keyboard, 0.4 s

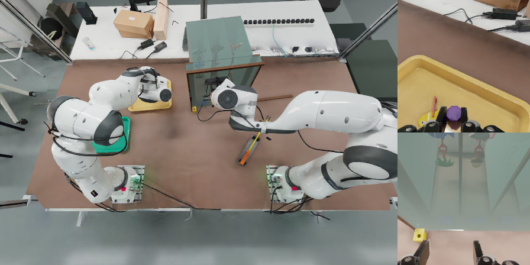R 76 770 479, -7 83 55, 99 -1 14, 52. L -342 931 661, -45 65 62, 80 -1 59, 17. Camera 1051, -1 95 32, 100 2 0

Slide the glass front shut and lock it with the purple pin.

R> d45 r11 w1 k3 x1 L> d38 s26 e4 x17
